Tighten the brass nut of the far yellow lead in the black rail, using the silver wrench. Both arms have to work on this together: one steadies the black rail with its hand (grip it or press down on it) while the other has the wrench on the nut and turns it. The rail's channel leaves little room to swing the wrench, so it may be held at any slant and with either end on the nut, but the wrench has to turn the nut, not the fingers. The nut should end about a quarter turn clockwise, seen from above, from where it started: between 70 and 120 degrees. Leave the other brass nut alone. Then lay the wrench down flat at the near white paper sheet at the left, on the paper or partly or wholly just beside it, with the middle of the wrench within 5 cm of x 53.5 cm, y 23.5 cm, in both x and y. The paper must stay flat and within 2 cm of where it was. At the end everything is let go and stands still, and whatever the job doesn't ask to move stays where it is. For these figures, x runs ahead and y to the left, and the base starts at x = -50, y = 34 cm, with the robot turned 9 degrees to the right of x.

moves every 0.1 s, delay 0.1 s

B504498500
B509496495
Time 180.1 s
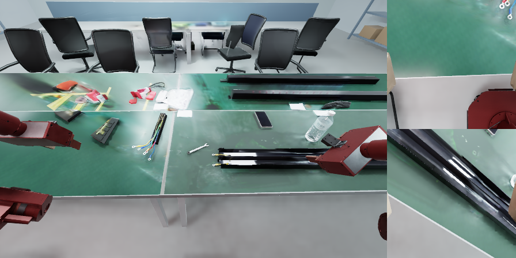C546 R601603331499581559576463553074e627610276 L394600329501592539600500499074e374600286 E500545

B513495492
B516493491
B517493490
B518493489
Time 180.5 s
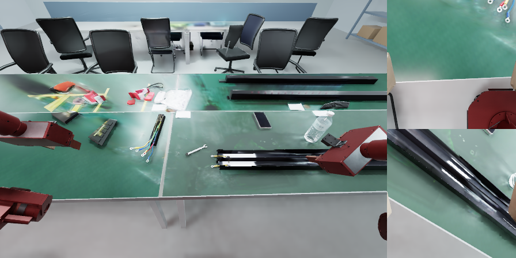C545 R608606331500581559577463552074e633612276 L401603332501592539600500498074e380602289 E500545

B518493489
B518493489
B518493489
B517493489
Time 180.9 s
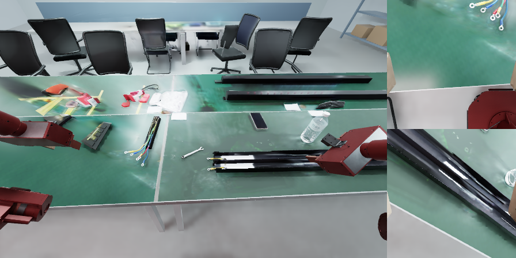C546 R609606327500581559577463551074e634613271 L402603329501592539600500498074e381603285 E500545

B517493489
B517493489
B517493488
B518493489
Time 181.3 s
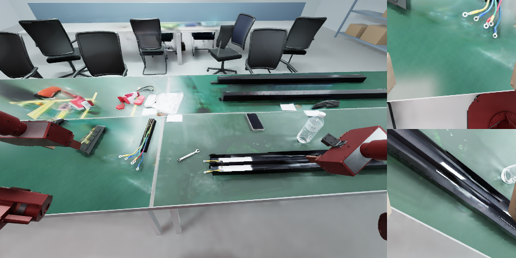C545 R605606330500581559578463551074e629613274 L398603333501592539600500497074e376603290 E500545

B518492489
B518492489
B518492489
B517493489
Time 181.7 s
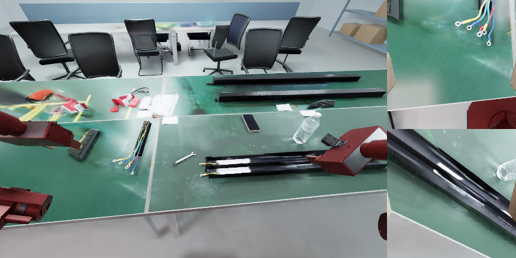C546 R608607328499581559577463552074e632613272 L401604329501592539600500498074e379603285 E500545

B517493489
B517493489
B517493489
B518493489
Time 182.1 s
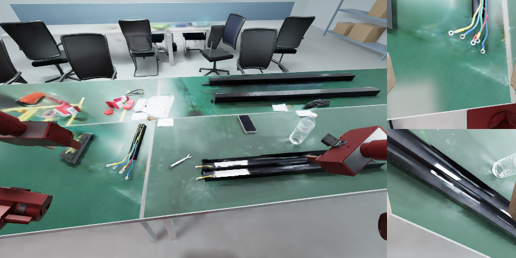C545 R606607330500581559577463552074e630614274 L399604331501592539600500498074e377604287 E500545

B518493489
B518493489
B518493489
B517493489
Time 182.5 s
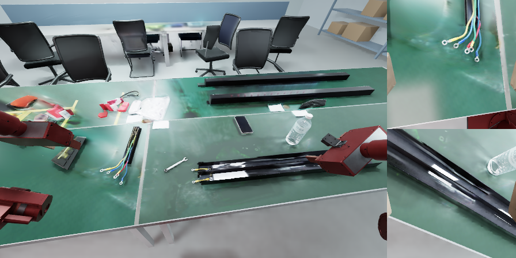C545 R608604330499581559577463552074e633610274 L401601330501592539600500498074e380600287 E500545

B517493489
B517493489
B517493489
B518493489
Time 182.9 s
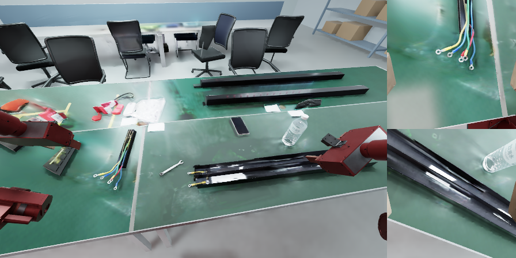C545 R606608332500581559578463551074e630614276 L399605335501592539600500497074e377604291 E500545

B518493489
B518493489
B518493489
B517493489
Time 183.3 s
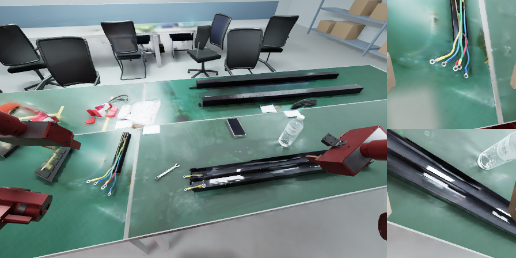C545 R608607329500581559578463551074e632613273 L401604332501592539600500497074e379603288 E500545

B517493489
B517493489
B517493489
B518493489
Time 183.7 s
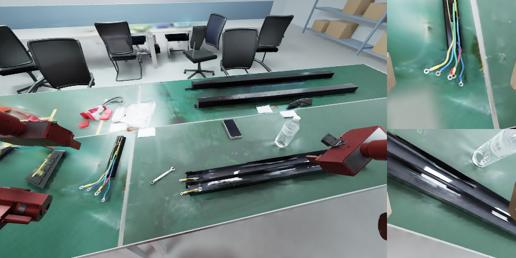C545 R608611333499581559577463552074e634618278 L401608332501592539600500499074e380608288 E500545

B518493489
B518493488
B518493488
B517493489
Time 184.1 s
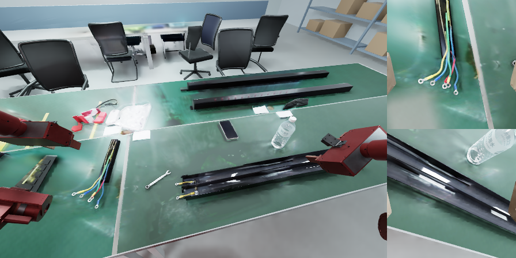C545 R603604332500581559578463551074e627611276 L396601335501592539600500497074e374601291 E500545

B517493489
B517493489
B518493489
B518493489
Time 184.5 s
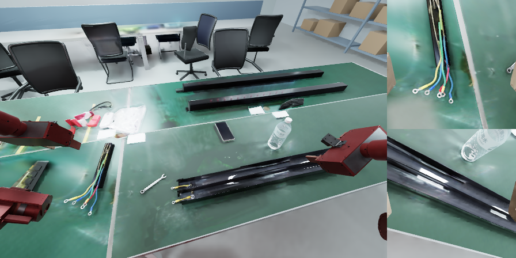C545 R605603330500581559577463552074e630610274 L398600331501592539600500498074e377600287 E500545

B518493489
B518493489
B517493489
B517493489
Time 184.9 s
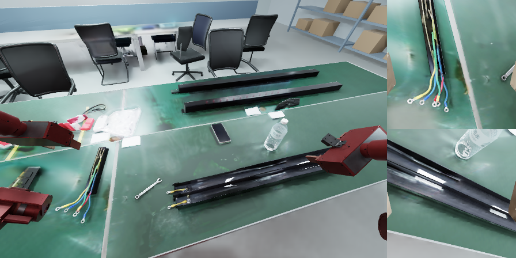C545 R601607333500581559578463551074e625614277 L394604336502592539600500497074e372604293 E500545

B517493489
B518493489
B518493489
B518493489
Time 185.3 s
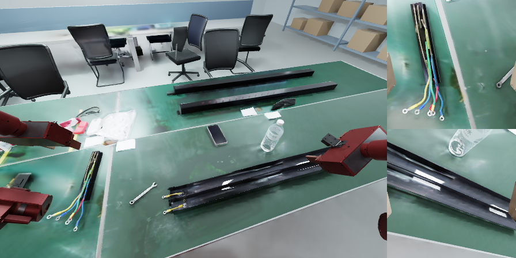C545 R605606332500581559577463551074e629613276 L398603333501592539600500498074e376603289 E500545

B513495492
B508497495
hold
hold
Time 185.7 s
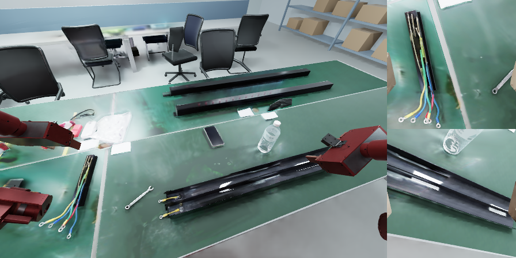C545 R605606332499581559577463552074e630613277 L398603332501592539600500499074e377603288 E500545

hold
hold
R491505499500496502500 L503504499500508500500
R481510499499492505500 L506507498499516500500
R467519497498487508494 L509512496498525500500
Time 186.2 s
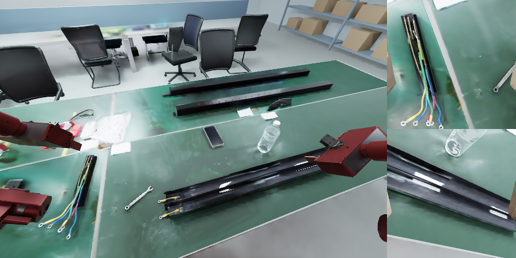C545 R601608332493581558575465557074e628615274 L399604331505592539599500486074e374603286 E500545

R456525496498482510494 L512516494498533501500e473503483
R453527496497481512494 L513518493498535501494e472501483
R453527495497481512495 L511518494498535501494
R453526495497481511494 L512517494498535501500
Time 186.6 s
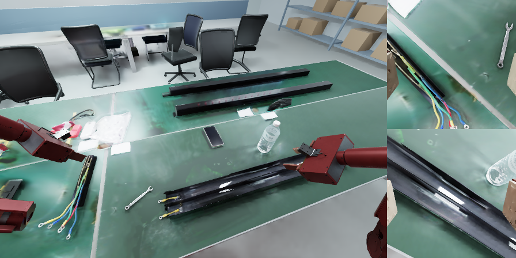C545 R581619331464579550560479577066e622624267 L405611329522593529577501436069e366605281 E500545

R453526495497481512495 L512517493498535501500
R452526495498481512494 L512517493498535502500
R453526495497481511494 L513517494498535502500
R454526495497481512494 L512516494499535502494
